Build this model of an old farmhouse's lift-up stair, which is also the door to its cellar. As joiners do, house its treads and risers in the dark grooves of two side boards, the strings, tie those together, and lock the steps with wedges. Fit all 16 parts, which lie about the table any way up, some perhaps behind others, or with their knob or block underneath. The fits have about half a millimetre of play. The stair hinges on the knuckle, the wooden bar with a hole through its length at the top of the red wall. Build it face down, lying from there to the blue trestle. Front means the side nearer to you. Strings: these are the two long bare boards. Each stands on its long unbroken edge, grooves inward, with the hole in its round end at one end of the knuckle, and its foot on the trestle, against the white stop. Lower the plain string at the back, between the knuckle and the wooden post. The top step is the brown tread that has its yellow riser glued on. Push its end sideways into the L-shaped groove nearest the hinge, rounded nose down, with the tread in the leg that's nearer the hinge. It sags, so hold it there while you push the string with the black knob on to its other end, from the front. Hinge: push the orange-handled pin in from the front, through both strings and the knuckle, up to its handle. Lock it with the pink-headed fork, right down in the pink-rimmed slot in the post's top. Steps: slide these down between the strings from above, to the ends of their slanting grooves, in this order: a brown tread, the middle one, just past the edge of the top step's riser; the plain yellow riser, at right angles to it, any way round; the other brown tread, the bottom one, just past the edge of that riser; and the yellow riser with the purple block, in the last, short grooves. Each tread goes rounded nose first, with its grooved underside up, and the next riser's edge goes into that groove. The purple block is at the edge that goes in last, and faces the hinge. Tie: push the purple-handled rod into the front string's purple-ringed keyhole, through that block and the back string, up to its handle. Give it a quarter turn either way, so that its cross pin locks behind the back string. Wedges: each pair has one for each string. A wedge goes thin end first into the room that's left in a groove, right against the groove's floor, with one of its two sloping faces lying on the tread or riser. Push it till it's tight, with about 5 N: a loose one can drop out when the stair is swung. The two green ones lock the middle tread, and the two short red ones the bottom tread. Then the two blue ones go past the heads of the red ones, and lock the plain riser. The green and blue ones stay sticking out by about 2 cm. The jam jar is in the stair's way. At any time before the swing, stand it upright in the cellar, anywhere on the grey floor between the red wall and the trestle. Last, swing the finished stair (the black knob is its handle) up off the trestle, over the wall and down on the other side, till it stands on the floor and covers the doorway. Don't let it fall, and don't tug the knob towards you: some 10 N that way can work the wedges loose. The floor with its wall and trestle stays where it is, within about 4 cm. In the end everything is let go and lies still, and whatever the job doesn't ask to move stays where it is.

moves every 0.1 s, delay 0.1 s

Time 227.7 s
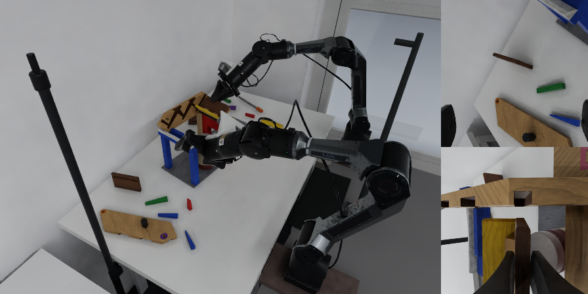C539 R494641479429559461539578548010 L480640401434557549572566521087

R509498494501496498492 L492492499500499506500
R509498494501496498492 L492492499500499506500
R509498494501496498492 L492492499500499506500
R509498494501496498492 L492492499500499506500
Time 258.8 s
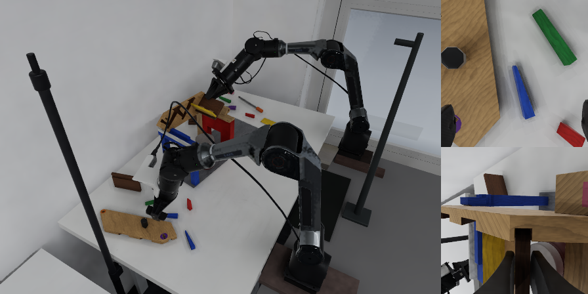C539 R490641483432560457538578549010 L463679395475593527531481593088

L498498499
L498499499
L499499499
L499499499
L499499499
L499499499
L498499499
L499499499
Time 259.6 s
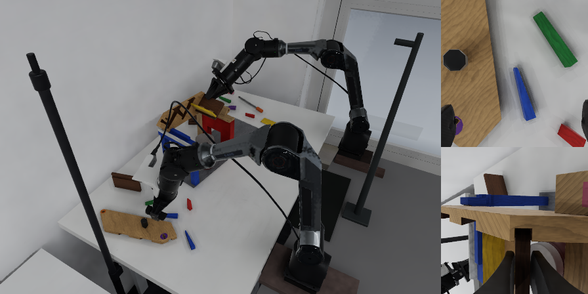C539 R490641483432560457538578549010 L463679395474593527531482593088

hold
hold
hold
hold
L500500500
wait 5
L492500496497498501500
L484500491494496503500
L476500488492495505500
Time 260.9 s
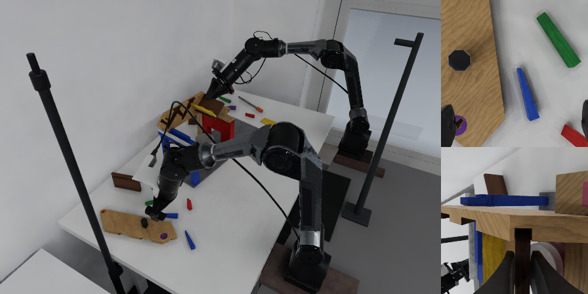C539 R490641483432560457538578549010 L462679394472593524530485594088

L473502489492495506500
L475503491493495505500
L481502494495496504500
L483502496497497503500
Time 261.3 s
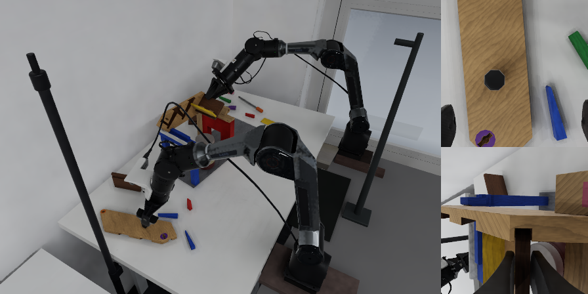C539 R490641483432560457538578549010 L456680390467593515526493596088

L485503498497498503500
L485503499497499504500
L486503498497499504500
L486502499498499504500
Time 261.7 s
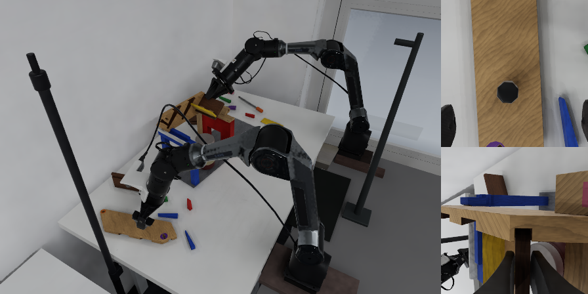C539 R490641483432560457538578549010 L453682389465593511524497597088

L486502499498499504500
L486502499498499504500
L489500500498499503500
L491498501
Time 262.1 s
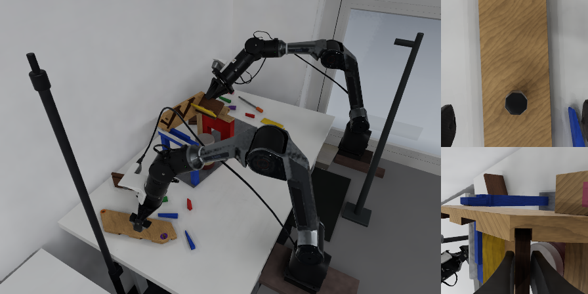C539 R490641483432560457538578549010 L450684388463593509522500597088

L493497502
L494497502
L494497502
L494497502
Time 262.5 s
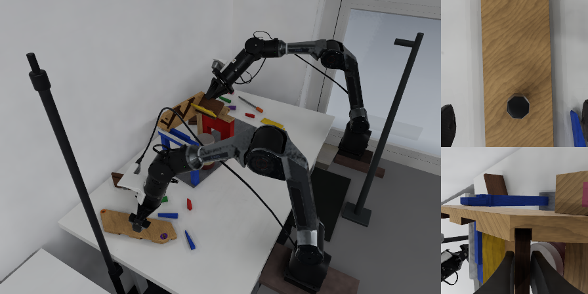C539 R490641483432560457538578549010 L450683388463592508522500598088

L494497502
L494497501
L495497501
L496498501
L496498501
L496498501
L497498501
L497498501
L497498501
L497499501
L497498501
L497498501
L497498501
L497498501
L497498501
L497499501
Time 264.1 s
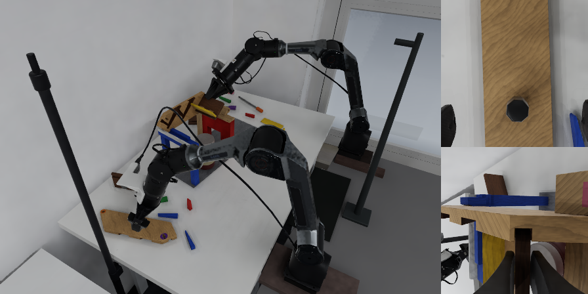C539 R490641483432560457538578549010 L449683388462592508522500598088

L497499500
hold
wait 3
L495509501
L492519502
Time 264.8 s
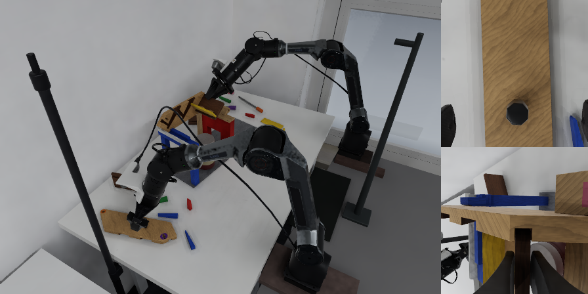C539 R490641483432560457538578549010 L448683388462592508522500598088

L493517501
L493517501
L493515501
L493515502
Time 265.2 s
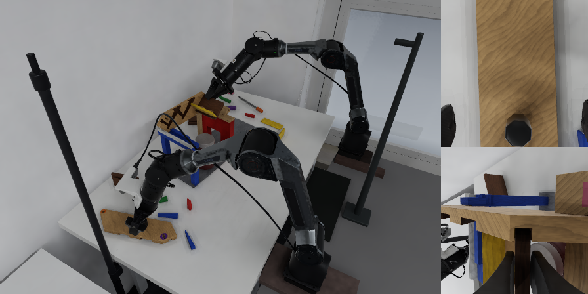C539 R490641483432560457538578549010 L446690389462592508522501598088

L494511501
L495508501
L495506501
L495505501
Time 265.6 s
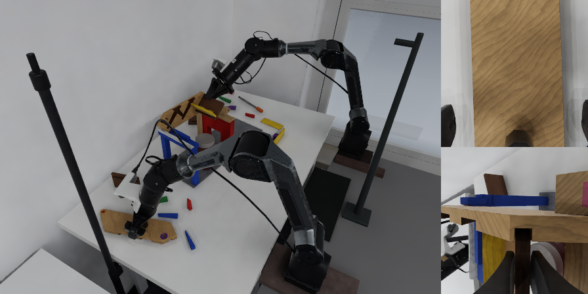C539 R490641483432560457538578549010 L445694389462592508522501598088

L495505501
L495505500
L495506500
L496504500
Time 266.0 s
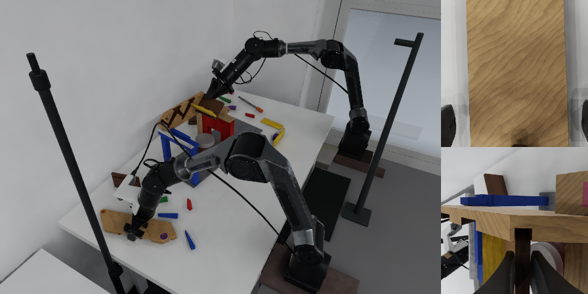C539 R490641483432560457538578549010 L444697389462592508522501598088

L498501500
L498498500
L499497500
L499497499
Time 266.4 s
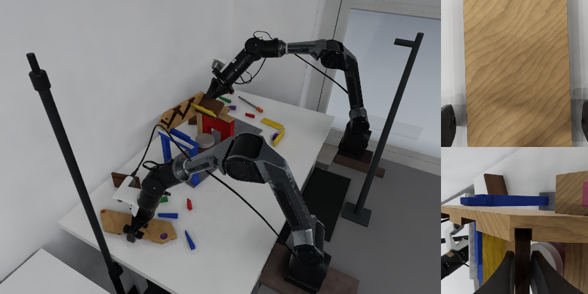C539 R490641483432560457538578549010 L443698390462592508522501598088

L499497499
L499497499
L499497499
L499497499
L499497499
L499497499
L500498500
L500498500
L500498500
L500498500
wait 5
L500498500500501501460
L500499500500500501460
L500500500500500500460
L501501499500500500460
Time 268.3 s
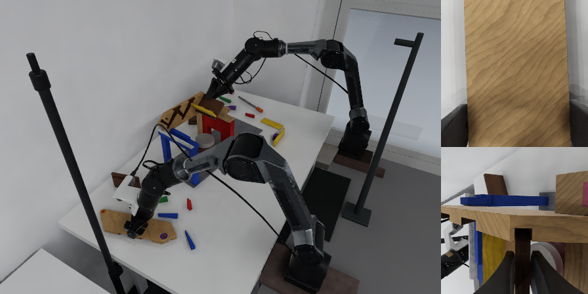C539 R490641483432560457538578549010 L443697390461592508522501597067

L501501499500500500460
L501501500500500500460
L502493500
L502486500
L502479499
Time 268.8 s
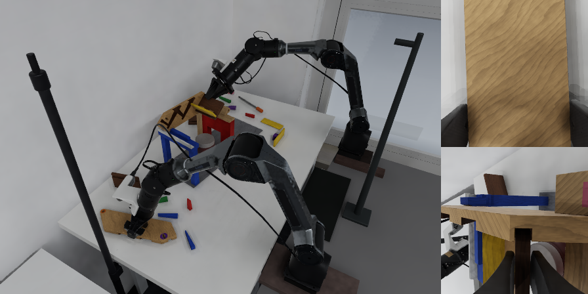C539 R490641483432560457538578549010 L443696390461592508522501597067

L501475499
L499480500
L499487500
L500493500
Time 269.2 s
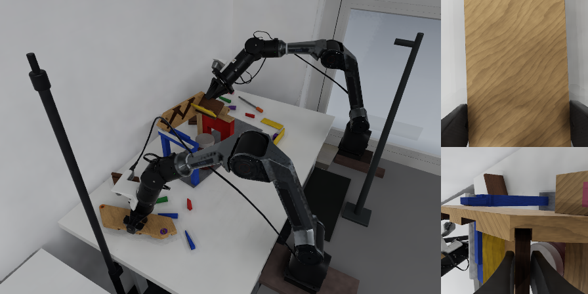C539 R490641483432560457538578549010 L443691390462592508522501597067

L500496500
L499495500
L499495500
L499496500
L499495500
L499495500
L499495500
L499495500
L499495500
L499496500
L499497500
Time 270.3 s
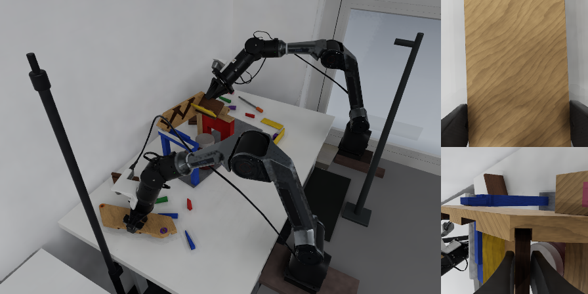C539 R490641483432560457538578549010 L443690390462592508522501597067

hold
hold
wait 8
L496493507501503504490
L492486513501505508490
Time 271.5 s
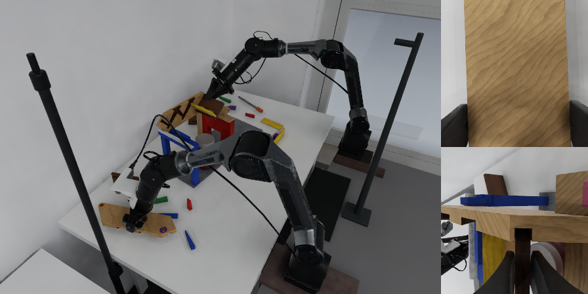C539 R490641483432560457538578549010 L443690390461592508523501597067

L488476522502508514490
L485469529503510518490
L486464535503512521490
L487462537503512522490
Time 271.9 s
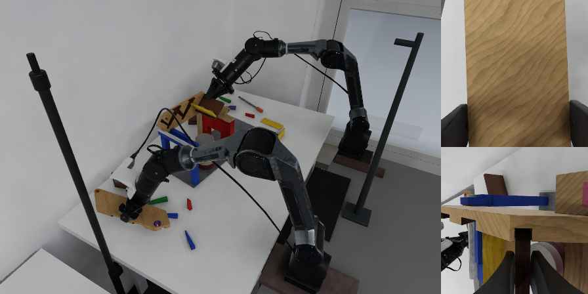C539 R490641483432560457538578549010 L438681396448584514531503595067

L489459538504512522490
L490456538504512523490
L493452537504512524490
L495449538505512525490
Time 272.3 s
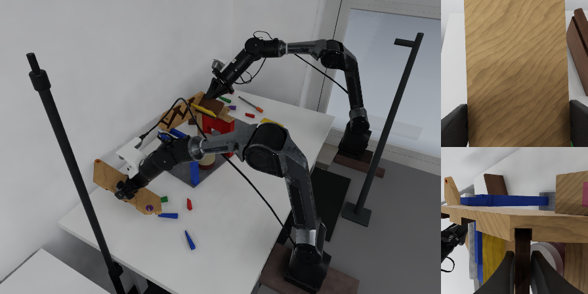C539 R490641483432560457538578549010 L435669406434571524542509590067

L497446538505512525490
L499444538506511526490
L502441537507510526490
L505439536507510527490
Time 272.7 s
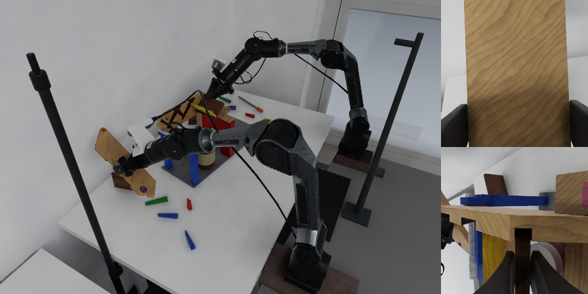C539 R490641483432560457538578549010 L434655416423554535551518584067

L508436534508510527490
L511434532508510528490
L515433531508510528490
L519433531509510528490
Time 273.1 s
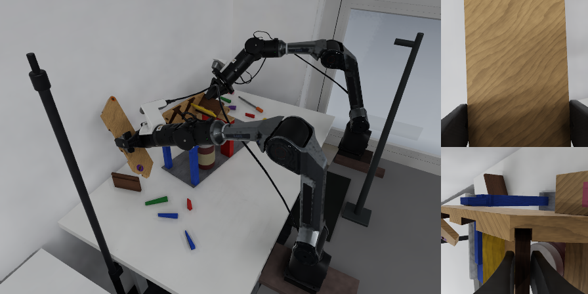C539 R490641483432560457538578549010 L435641424417536544554526580067

L524435531509510528490
L527437529507510528490
L531443527505510528490
L535448526504510528490
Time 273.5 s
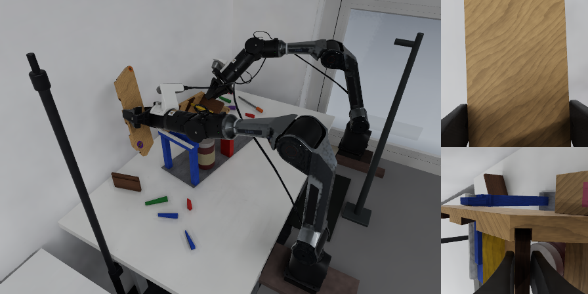C539 R490641483432560457538578549010 L441625432417514554555537575067

L538456526501510528490
L540462526499509528490
L528472519500507521490
L529477517499506520490
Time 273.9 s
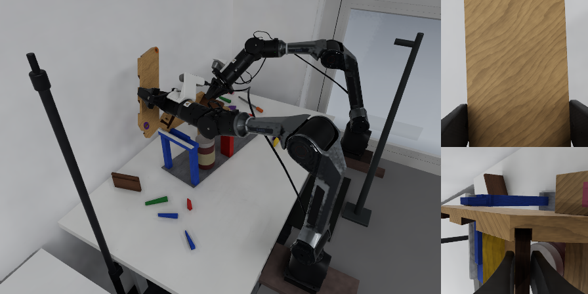C539 R490641483432560457538578549010 L452613440423495563551555566067

L533480518498507521490
L541481521496508524490
L545481522496509525490
L546482520497509526490
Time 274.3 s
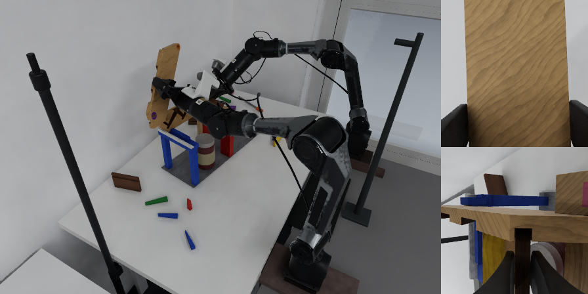C539 R490641483432560457538578549010 L461610445430488570544570556067

L547483518497508526490
L548485516498508526490
L549486515499508525490
L535488511502506518490
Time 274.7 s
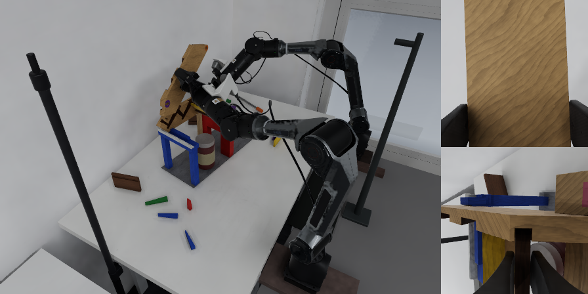C539 R490641483432560457538578549010 L473608449439479577531583546067

L534489509503506517490
L532490507503505516490
L533491506503505515490
L524492505504504511490
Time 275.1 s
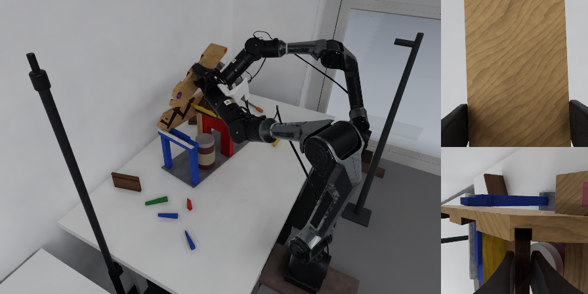C539 R490641483432560457538578549010 L482605452448473581517589541067

L520493504504504509490
L519494503504504508490
L519495503504504508490
L518495503505504507490
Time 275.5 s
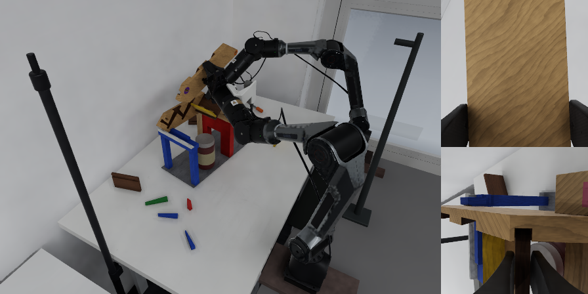C539 R490641483432560457538578549010 L489604453454470583509592538067

L515496503505503506490
L514496502505503505490
L513496502505503504490
L513496502505503504490
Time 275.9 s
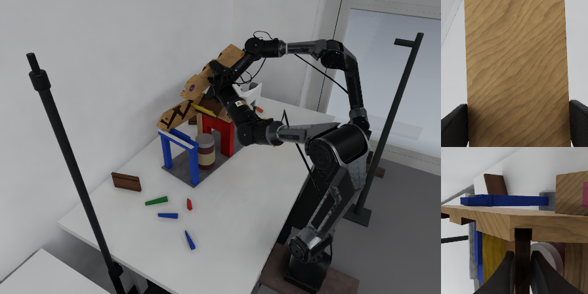C539 R490641483432560457538578549010 L492603453457468584503593537067

L511497502505503503490
L508497502505503502490
L505497502506502501490
L504497502506502500490
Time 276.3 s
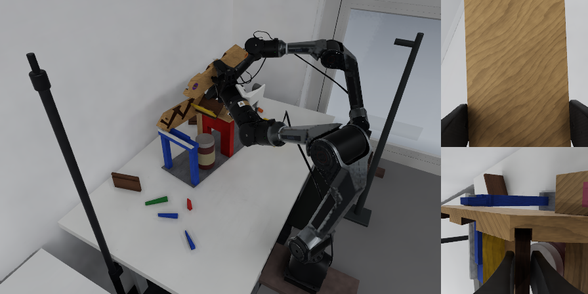C539 R490641483432560457538578549010 L494603453459467585501593537067

L503497502506502500490
L502498501506502499490
L502498501506502499490
L502499501506502499490
L502499501505502499490
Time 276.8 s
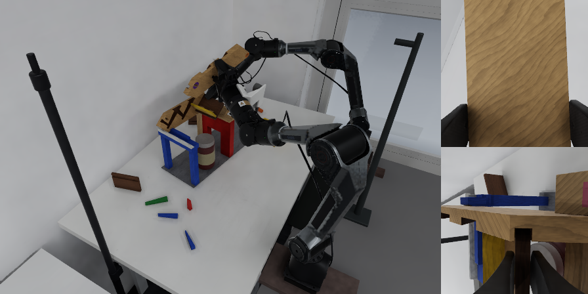C539 R490641483432560457538578549010 L495602454460466585500593537067

L502499501505502499490
L501499502505502499490
L501499502505502499490
L501499501505502499490
L501499501506502498490
L501499501506502498490
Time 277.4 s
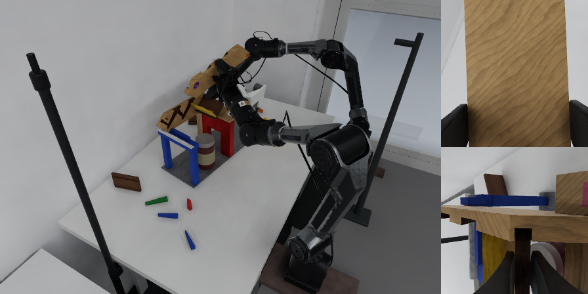C539 R490641483432560457538578549010 L495602454460466585500593537067

L500499501506501498490
L500499501506501498490
L500499501506502498490
L501499501505502498490
L501499501506502498490
L501499501506502498490
L501499501505502498490
L501499501505502498490
L501499501506502498490
L501499502506502498490
L501499502505502498490
L501499502505502498490
L500499501505502498490
L514506502503503505490
L528513503500504512490
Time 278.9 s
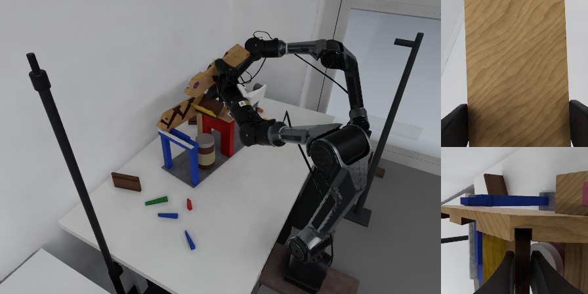C539 R490641483432560457538578549010 L495603453461466585499593537067

L527511503500503511490
L518520504498502508490
L507529503495500505490
L502537503493499503490
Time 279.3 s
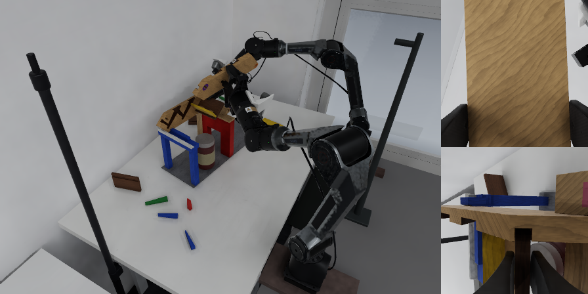C539 R490641483432560457538578549010 L502608454466469589488595529067

L495542504492498499490
L486545503492497495490
L484540503494497494490
L480541501493496492490
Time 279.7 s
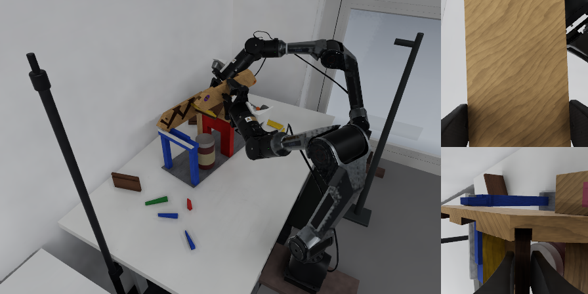C539 R490641483432560457538578549010 L500620454464480591488598517067

L480543500493495492490
L484534499495496493490
L486532498496496493490
L486528498497496493490
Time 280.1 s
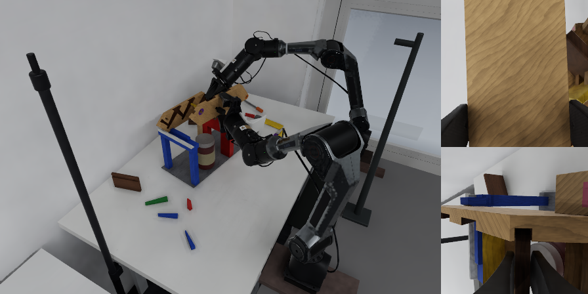C539 R490641483432560457538578549010 L496631453459492591492600506067

L486526498498496493490
L487525498499496494490
L489522498500497494490
L491519498501497495490
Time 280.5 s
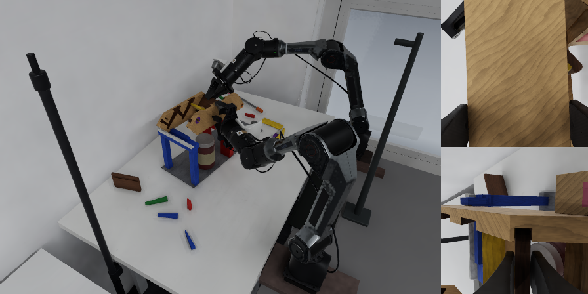C539 R490641483432560457538578549010 L493638451456499590496600499067

L492516499501498496490
L493513500502498496490
L493512501502498497490
L494512501503499497490
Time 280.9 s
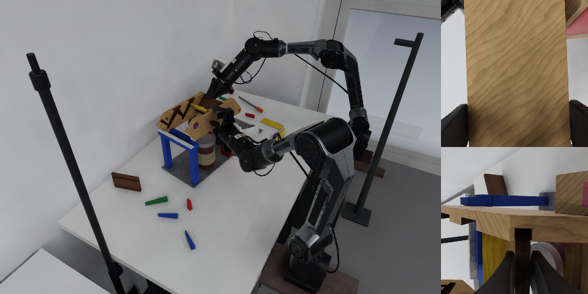C539 R490641483432560457538578549010 L492642451454502589498600496067

L494513502503499497490
L495510501504499498490
L497506502505500498490
L498502501506500499490
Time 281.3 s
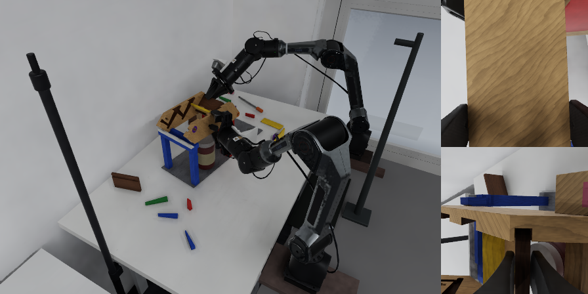C539 R490641483432560457538578549010 L491645451454505589500600494067

L498500501506500499490
L499500501506500499490
L499500502506500499490
L499500502505500499490
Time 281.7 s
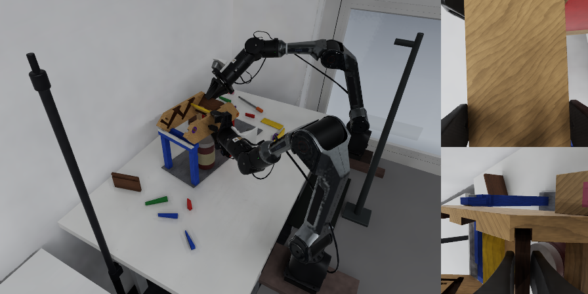C539 R490641483432560457538578549010 L491645451454504589499600495067

L499500502505500499490
L499500501505500499490
L499500501505500499490
L499500502505500499490
L499500502505500499490
L499500502505500499490
L499500501505500499490
L498502502507499498490
L498503503508498498490
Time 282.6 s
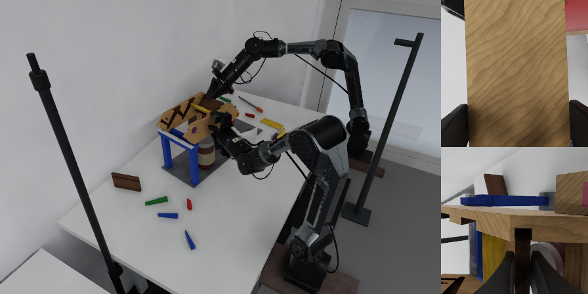C539 R490641483432560457538578549010 L491646451454504589500600496067

L497504503509497498490
L498504503509497499490
L498502504507498500490
L496502504505499499490
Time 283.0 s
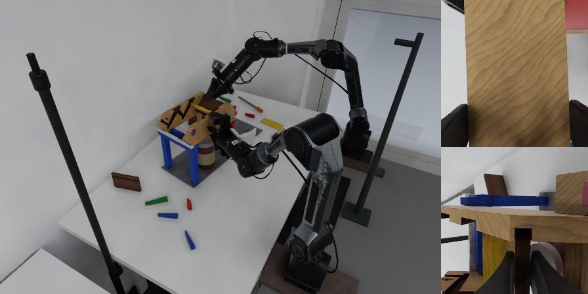C539 R490641483432560457538578549010 L489647452451499587500600501067

L496501503504499499490
L496500502504499498490
L497500501504499499490
L497501501504499499490
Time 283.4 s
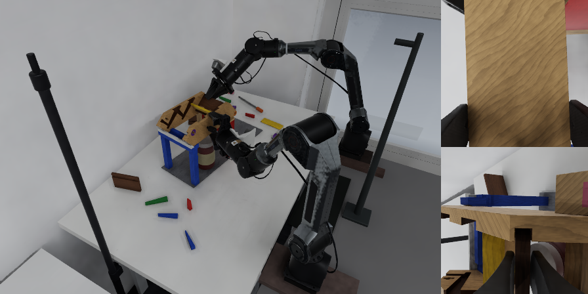C539 R490641483432560457538578549010 L489647452451499587500600501067

L497500501504499499490
L497500501504499498490
L497500501503499498490
L497500501503499498490
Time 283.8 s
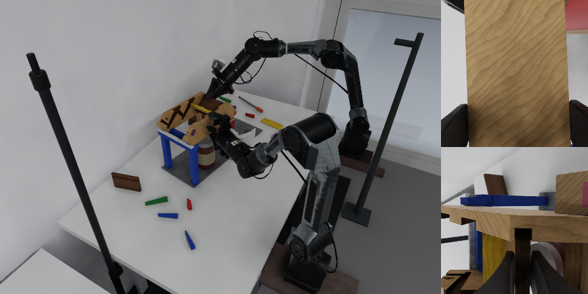C539 R490641483432560457538578549010 L489647452451498587499600501067

L497500501503499498490
L497500501503499498490
L497501501503499498490
L498500501503499498490
L498500500503500498490
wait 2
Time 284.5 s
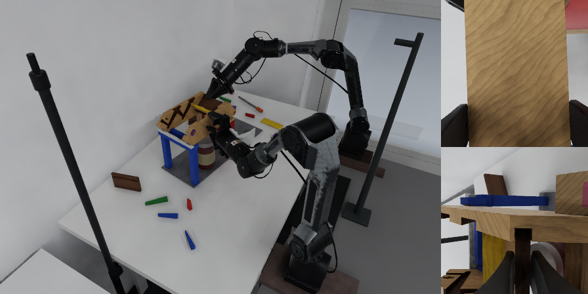C539 R490641483432560457538578549010 L489647452451498587500600502067

hold
hold
hold
L500502501
L501503501
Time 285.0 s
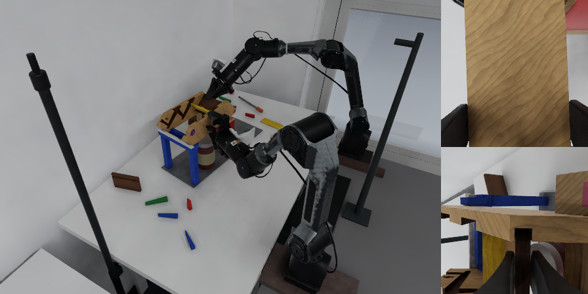C539 R490641483432560457538578549010 L489646452451496587501600505067

L501503501
L501503500
L500503500
L500503500
L501503500
L501503500
L501503500
L501503500
L501503500
L501503500
L501503500
L501503500
L500503500
L499503502496500500490
L498504503494500500490
L498504503494500500490
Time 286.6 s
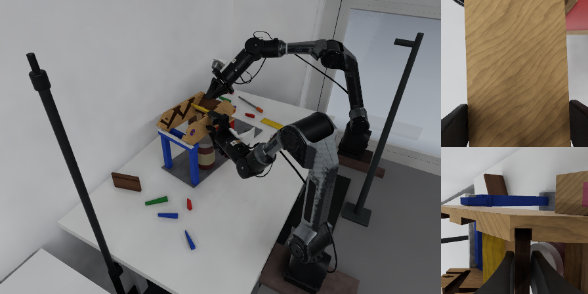C539 R490641483432560457538578549010 L488646453451497587501600504067

L499503501495500500490
hold
hold
hold
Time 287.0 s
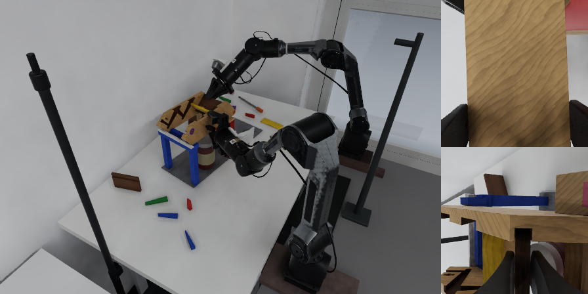C539 R490641483432560457538578549010 L488647453451499587500600501067

hold
hold
hold
hold
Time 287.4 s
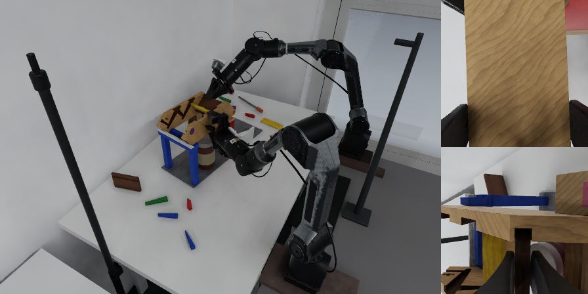C539 R490641483432560457538578549010 L488647453451500587501600500067

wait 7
L501501501500500501490
L501501502501500502490
L500500501
hold
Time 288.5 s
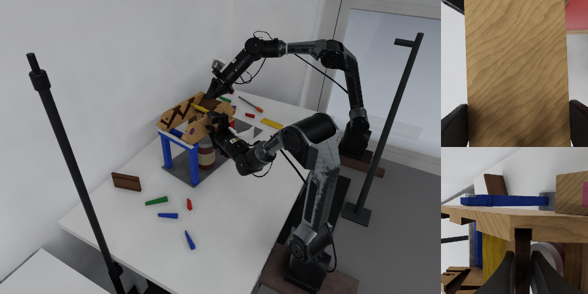C539 R490641483432560457538578549010 L488647453451500587501600500067

L500499500
L499498500
L498499499
L498500500
L499501501
L500502501500501502490
L499501501499501503490
L499500501499500503490
L499498501498500503490
